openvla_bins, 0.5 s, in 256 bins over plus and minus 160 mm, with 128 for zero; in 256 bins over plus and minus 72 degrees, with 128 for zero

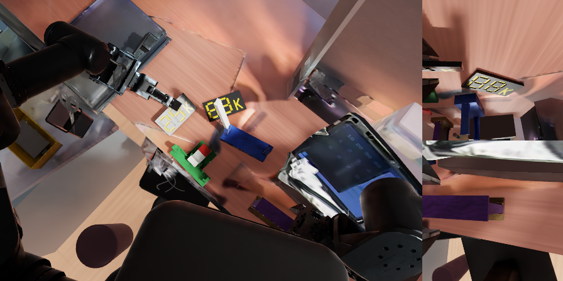R 174 186 677, -14 9 99, -59 79 -16, 54. L -106 -101 855, 77 45 46, 41 20 -89, 21. Camera 853, 0 -20 -98

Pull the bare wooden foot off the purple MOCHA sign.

128 128 128 128 128 128 128 106 115 115 128 128 128 54
